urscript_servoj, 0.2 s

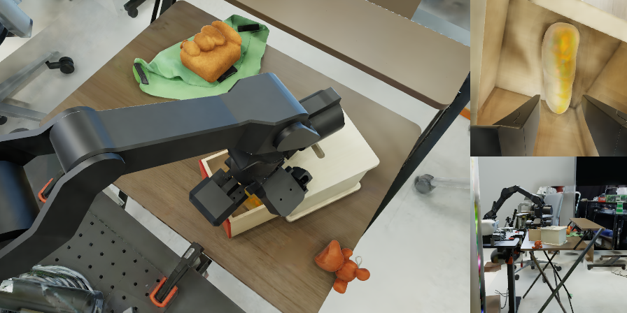R joints -18 133 105 -65 -12 77, 421 -99 65, 2 21 -98, -100 8 0, 36. Camera 243 -241 610, 34 29 -90, 65 -76 0
servoj([-0.3140, 2.3144, 1.8274, -1.1324, -0.2056, 1.3359])
rq_move(148)

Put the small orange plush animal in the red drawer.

servoj([-0.3138, 2.2878, 1.8775, -1.2032, -0.2051, 1.3363])
rq_move(145)
